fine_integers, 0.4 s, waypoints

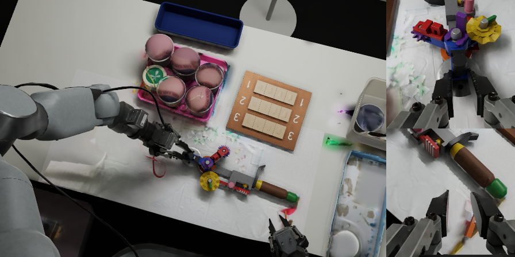R 239 -154 65, 59 33 -74, 63 -75 17, 27. L 348 111 44, -10 -75 -66, -99 13 0, 17. Camera 142 42 1317, 22 6 -97, 26 -97 0
23866,-15440,6507,-26391,-10596,-11026,2749,34818,11087,4351,15813,-18120,7197,1699

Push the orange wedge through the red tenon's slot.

19084,-20710,4514,-27838,-3599,-11518,2794,34814,11081,4358,15818,-18119,7196,0
